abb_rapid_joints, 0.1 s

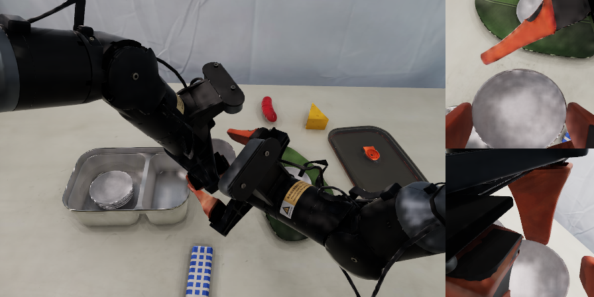R joints 42 102 -27 -7 -58 -19, 302 -1 149, 67 71 -21, 72 -56 40, 96. L joints -42 97 -68 -9 38 29, 306 9 154, 32 -37 -87, -88 -46 -13, 77. Camera -7 -6 485, 71 -1 -70, 1 -100 2
T_ROB_R: MoveAbsJ [41.8,102.1,-27.5,-6.7,-58.3,-19.4], vmax, fine, tool0;
T_ROB_R: g_MoveTo 96.2;
T_ROB_L: MoveAbsJ [-42.0,96.5,-68.3,-8.6,37.7,29.0], vmax, fine, tool0;
T_ROB_L: g_MoveTo 77.3;

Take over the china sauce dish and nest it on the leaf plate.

T_ROB_R: MoveAbsJ [42.1,103.1,-27.6,-5.6,-59.1,-19.8], vmax, fine, tool0;
T_ROB_R: g_MoveTo 95.9;
T_ROB_L: g_MoveTo 64.6;
